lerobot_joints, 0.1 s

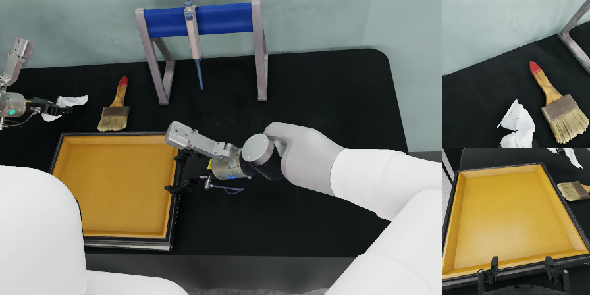R joints 72 39 -109 -91 61 0 19, 396 43 95, 12 84 -53, 99 -14 -1, 69. L joints -56 55 64 -59 -56 37 -24, 593 399 84, 55 -22 -81, -37 -93 1, 40. Camera 11 -208 875, 50 17 -85, 9 -99 -14
{"right_j1.pos": 72.3, "right_j2.pos": 39.2, "right_j3.pos": -108.6, "right_j4.pos": -91.2, "right_j5.pos": 60.8, "right_j6.pos": 0.1, "right_j7.pos": 18.9, "right_grip.pos": 99, "left_j1.pos": -56.0, "left_j2.pos": 55.2, "left_j3.pos": 63.8, "left_j4.pos": -58.9, "left_j5.pos": -55.7, "left_j6.pos": 36.8, "left_j7.pos": -24.5, "left_grip.pos": 58}

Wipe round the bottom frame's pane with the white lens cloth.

{"right_j1.pos": 72.3, "right_j2.pos": 39.2, "right_j3.pos": -108.6, "right_j4.pos": -91.2, "right_j5.pos": 60.8, "right_j6.pos": 0.1, "right_j7.pos": 18.9, "right_grip.pos": 99, "left_j1.pos": -56.5, "left_j2.pos": 50.4, "left_j3.pos": 64.5, "left_j4.pos": -49.5, "left_j5.pos": -54.8, "left_j6.pos": 35.1, "left_j7.pos": -24.5, "left_grip.pos": 48}
